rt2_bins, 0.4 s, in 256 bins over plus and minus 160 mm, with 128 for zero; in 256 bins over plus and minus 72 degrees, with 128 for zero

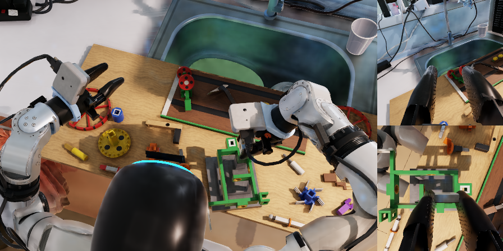R 257 -97 155, -15 50 -86, 96 27 -1, 24. L 322 166 235, 84 -53 -14, -55 -82 -17, 30. Camera -90 -50 860, 47 8 -88, 16 -99 0

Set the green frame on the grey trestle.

0 128 127 131 128 128 128 127 123 131 115 128 130 127 155
